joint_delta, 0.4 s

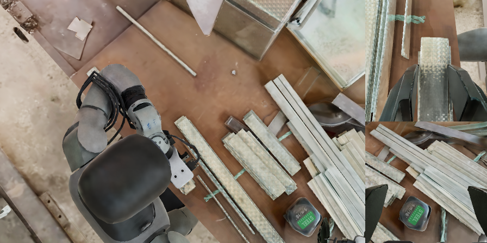R joints -38 -81 -19 24 21 48 85, 310 -338 220, 67 43 -60, 51 -86 -4, 82. L joints -64 43 -56 -48 -87 71 20, 121 -35 45, -2 -63 -77, -100 3 0, 30. Camera 103 -61 1090, 11 13 -99, 77 -64 0

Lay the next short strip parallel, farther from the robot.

R500500500500500500500501 L425504531510329498583489
